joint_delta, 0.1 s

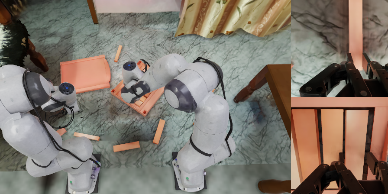R joints 22 23 15 -129 -11 152 -9, 425 27 36, 0 1 -100, -79 61 1, 45. L joints 18 8 6 -157 82 166 48, 351 444 25, 9 33 -94, 97 -26 0, 22. Camera -129 -30 1114, 46 -3 -89, -3 -100 2

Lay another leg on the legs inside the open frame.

R501499500503499490501499 L500500500500500500498478
